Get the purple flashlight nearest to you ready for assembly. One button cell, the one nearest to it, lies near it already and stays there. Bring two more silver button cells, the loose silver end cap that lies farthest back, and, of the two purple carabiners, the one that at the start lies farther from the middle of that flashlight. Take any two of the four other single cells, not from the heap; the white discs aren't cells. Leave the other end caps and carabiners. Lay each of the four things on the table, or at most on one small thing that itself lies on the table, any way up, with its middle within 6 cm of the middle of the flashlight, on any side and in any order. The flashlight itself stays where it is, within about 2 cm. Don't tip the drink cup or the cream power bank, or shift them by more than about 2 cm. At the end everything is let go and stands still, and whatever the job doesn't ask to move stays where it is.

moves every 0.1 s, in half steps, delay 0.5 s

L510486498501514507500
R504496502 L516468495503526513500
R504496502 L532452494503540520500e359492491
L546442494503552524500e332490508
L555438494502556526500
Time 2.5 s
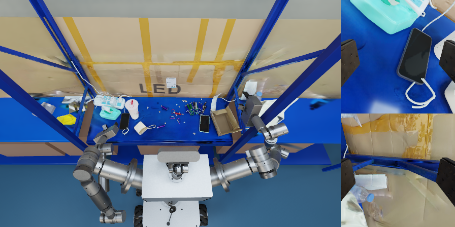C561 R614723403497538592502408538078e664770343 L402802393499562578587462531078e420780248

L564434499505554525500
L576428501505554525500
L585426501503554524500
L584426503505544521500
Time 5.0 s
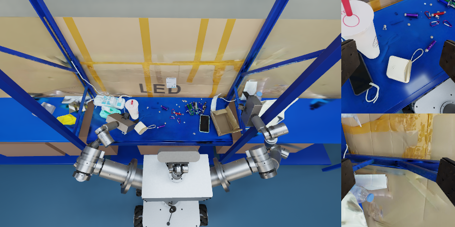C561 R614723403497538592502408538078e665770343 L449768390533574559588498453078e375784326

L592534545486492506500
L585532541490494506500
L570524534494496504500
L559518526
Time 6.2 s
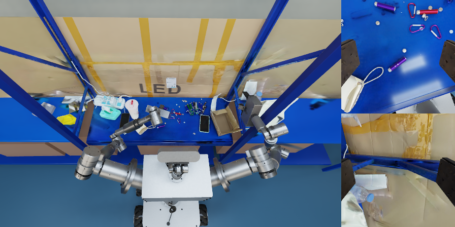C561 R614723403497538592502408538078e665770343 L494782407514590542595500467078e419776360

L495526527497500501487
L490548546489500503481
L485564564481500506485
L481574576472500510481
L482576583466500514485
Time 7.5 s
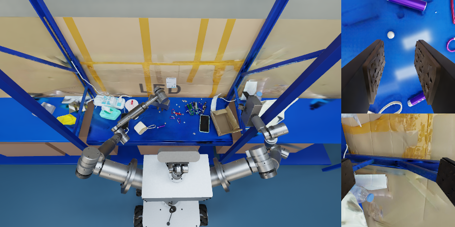C561 R614723403497538592502408538078e665770343 L488810433503599512594501467027e422767369

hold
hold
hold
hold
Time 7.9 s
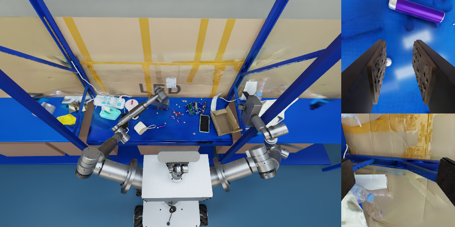C561 R614723403497538592502408538078e665770343 L487818438502599510595501468024e423766369

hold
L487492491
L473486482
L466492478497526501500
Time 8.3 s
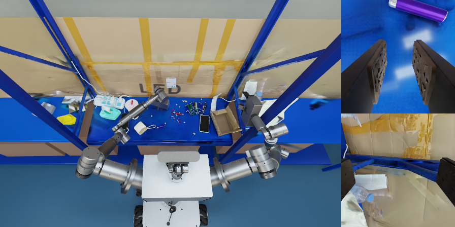C561 R614723403497538592502408538078e665770343 L487818438502599510595501468024e422766369

L464498477495552502500
L469500482494558504500
L472502484495556504500
L469502482496548503500
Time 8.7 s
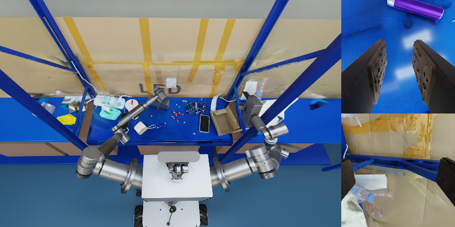C561 R614723403497538592502408538078e665770343 L486816435503599510594501466024e420767369

L463506476497542501500
L468510479497522501500
L476514485
L488510492
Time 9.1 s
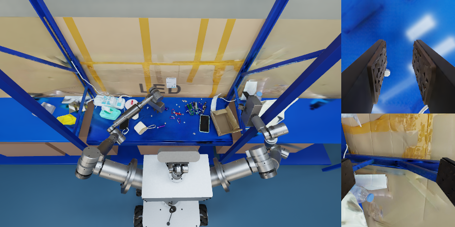C561 R614723403497538592502408538078e665770343 L480816432504600505572501431024e413768368

L495504497
hold
hold
L494516499
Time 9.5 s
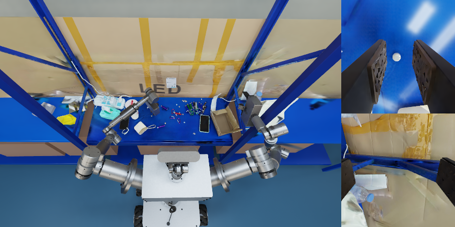C561 R614723403497538592502408538078e665770343 L474818428504600503558500419024e408769367

L489532499
L489538499
L492538498
L495528497
L496518498
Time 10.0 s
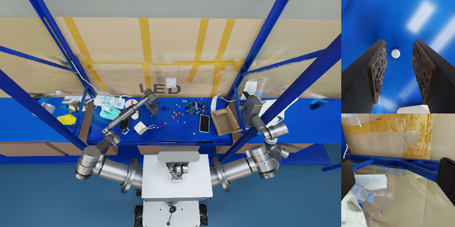C561 R614723403497538592502408538078e665770343 L473819427504600502558499419024e406770366

L500508500
hold
hold
hold
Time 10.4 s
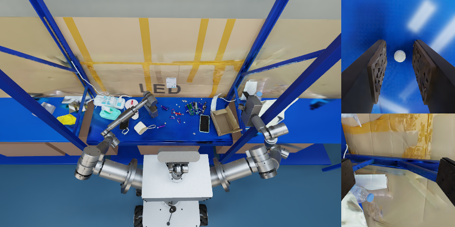C561 R614723403497538592502408538078e665770343 L471826427504600502559500419024e405772364

L500498500
L499494502
L499498502502500501484
L500500500502500501484
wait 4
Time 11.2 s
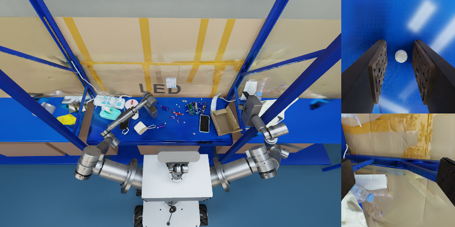C561 R614723403497538592502408538078e665770343 L470826428503600503559501419011e405772364

L500484500
L500470500
L500468500
L500470500
L500484500
L502496501
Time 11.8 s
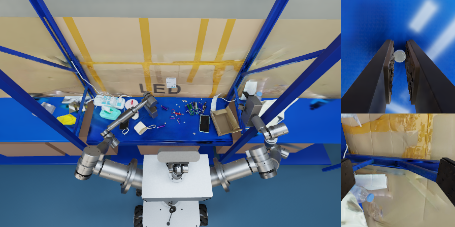C561 R614723403497538592502408538078e665770343 L470826427503600503559501419010e405772364

hold
hold
L508490488
L515484474
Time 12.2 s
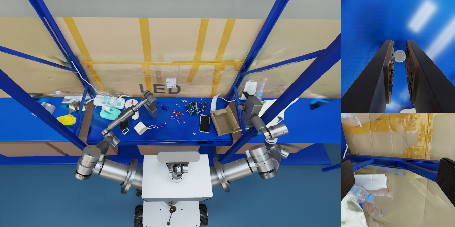C561 R614723403497538592502408538078e665770343 L471820427504600503558501419010e405771365

L533486449
L548490428
L549510431
L542528440
L523534464
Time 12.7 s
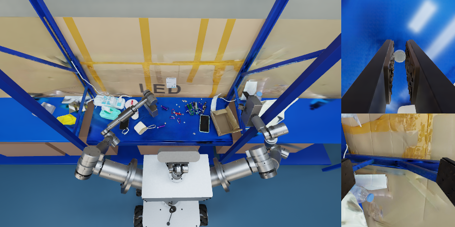C561 R614723403497538592502408538078e665770343 L472818425504600504559501419010e406772364

L508536484
L502528496
L500520500
L500510500501500498510
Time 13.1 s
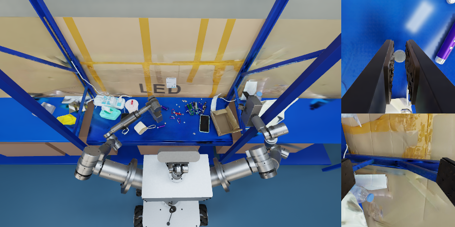C561 R614723403497538592502408538078e665770343 L481819411503600504559501419010e409776360

L500504500500500500510
hold
hold
hold
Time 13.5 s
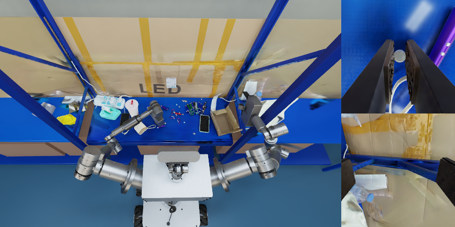C561 R614723403497538592502408538078e665770343 L483825409504600503559501419010e410778357

hold
L502480501
L501458503
L535452532502498496500
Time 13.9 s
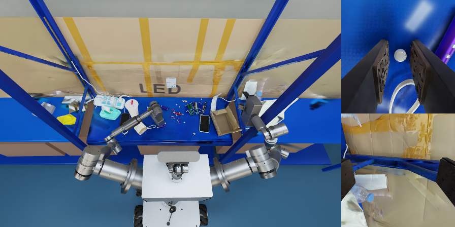C561 R614723403497538592502408538078e665770343 L482826409504600503559501419020e410778357

L568454560505496494500
L593464577510492489500
L600476585512488486500
L602488586513486484500
L602494586515486483500
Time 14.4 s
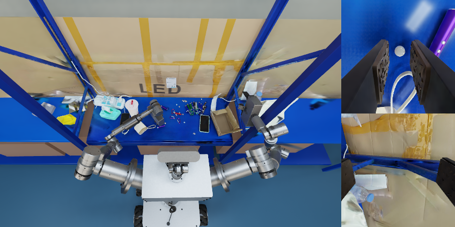C561 R614723403497538592502408538078e665770343 L485820411504600503559501420020e414776360

L598500581514488487500
L592504579510490489500
L579506565506494492500
L565508553
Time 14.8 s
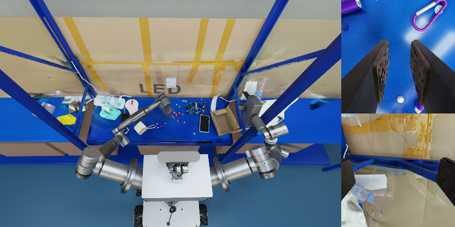C561 R614723403497538592502408538078e665770343 L505815429513598512566501425020e426767367

L545510534
L530510520
L513506509
L505500503
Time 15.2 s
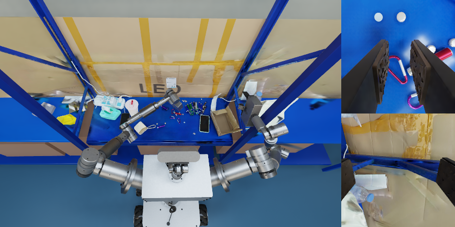C561 R614723403497538592502408538078e665770343 L523817445519596521572501430020e439758371

hold
hold
hold
hold
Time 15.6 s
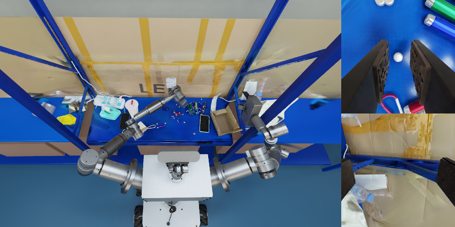C561 R614723403497538592502408538078e665770343 L529819451520596521572501430020e448751372

L496512498
L495524497
L495528497
L496526498
L498520499
L498514499
L500508500500498500488
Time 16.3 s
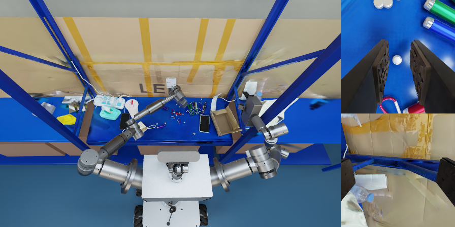C561 R614723403497538592502408538078e665770343 L529821450520596521572500430020e448751372

L500502500500498500488
hold
hold
hold
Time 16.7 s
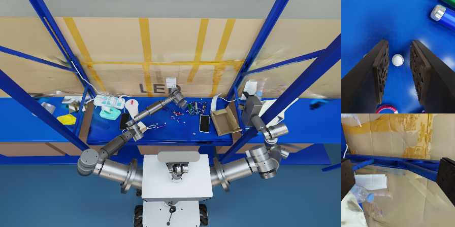C561 R614723403497538592502408538078e665770343 L529825450520596521572500430020e448753371

hold
L501486498
L501470498
L499468502
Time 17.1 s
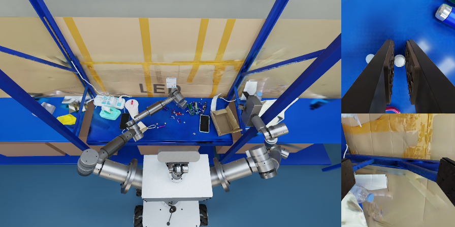C561 R614723403497538592502408538078e665770343 L528825451520596522572501431010e448753371

L499472502
L499484502
L499494502e495492506
hold
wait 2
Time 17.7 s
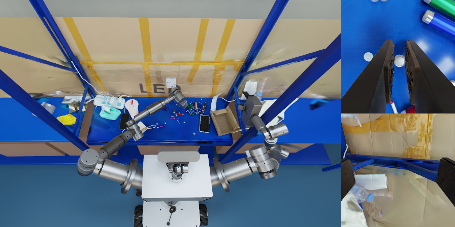C561 R614723403497538592502408538078e665770343 L529820449520596521572500430010e448752372

hold
L484492487
L473484475
L441486452
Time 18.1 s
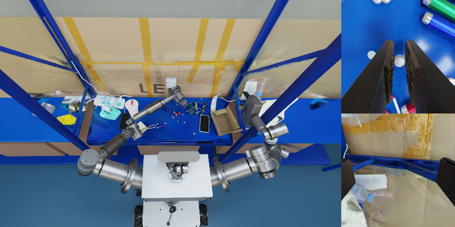C561 R614723403497538592502408538078e665770343 L529820449520596521572500431010e446752372

L417490433
L399504421
L395506415
L394512412499500502500
L398518414
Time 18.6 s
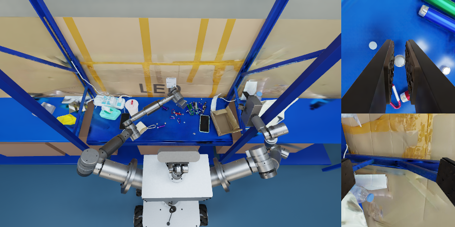C561 R614723403497538592502408538078e665770343 L524815444521595522572500430010e438758370

L410526425
L421532435
L449538456
L473542477
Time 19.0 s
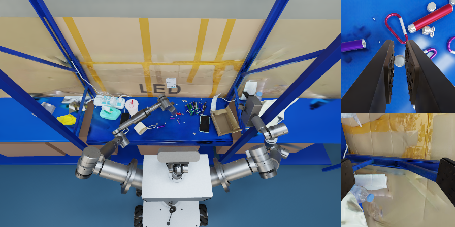C561 R614723403497538592502408538078e665770343 L504815427521595522572500430010e419773362

L489532490
L496522495e502510483
L501512498500502500511e507508490
L501506498500502500511
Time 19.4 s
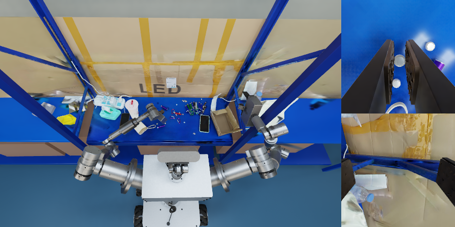C561 R614723403497538592502408538078e665770343 L488821414520596521572500431010e405782351

hold
hold
hold
hold
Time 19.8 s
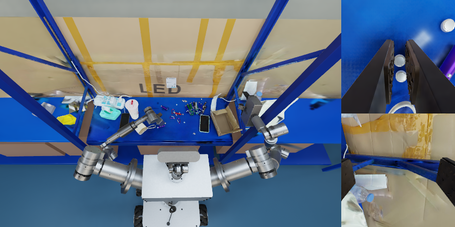C561 R614723403497538592502408538078e665770343 L486825413519596522572501430016e403785347

L500482500
L500464500
L484452530496498503500
L467450560492496507500
L450462584486492513505
L440480595480490517505
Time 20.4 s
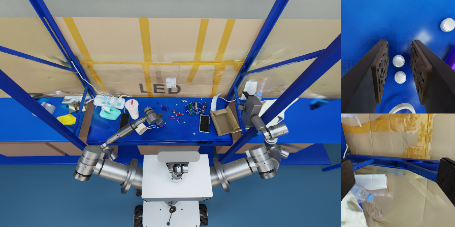C561 R614723403497538592502408538078e665770343 L486825413520596521571501430020e404784348

L437492592482490518505
L440500586486492515500
L449508568491496509500
L458510555
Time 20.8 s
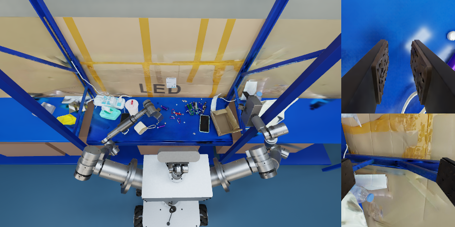C561 R614723403497538592502408538078e665770343 L480816423514598515574500432024e406777357

L472516533
L484516519
L494510508
hold
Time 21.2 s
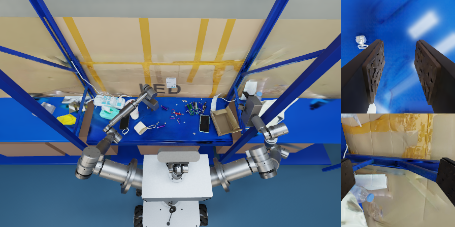C561 R614723403497538592502408538078e665770343 L467817441503600504577501436028e409767370

hold
hold
L499512502498498499500
L497524505
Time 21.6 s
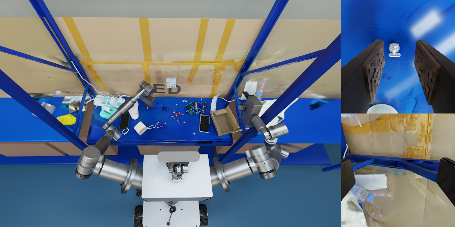C561 R614723403497538592502408538078e665770343 L462820445502600504577501437028e408764372

L497526505
L498524504
L499518502
L500514500
L500508500500500500479
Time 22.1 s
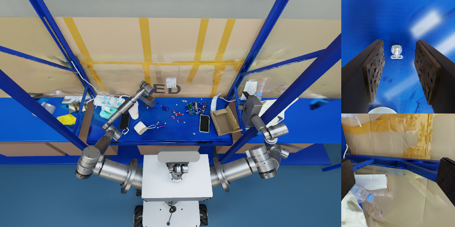C561 R614723403497538592502408538078e665770343 L462822446503600504578500437028e408764372

L500502500500500500479
L501500498500500500495
hold
hold
